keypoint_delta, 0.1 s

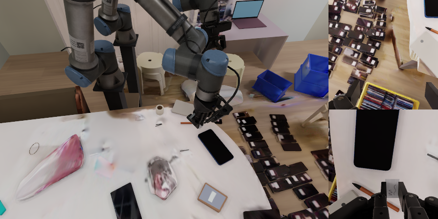R 146 605 435, 0 100 0, -82 0 -57, 18. L 225 498 714, 19 91 -37, -89 0 -46, 87. Camera 687, 0 76 65, 100 0 0

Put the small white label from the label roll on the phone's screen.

R547507463484499489515499510 L500500500496500498504500502
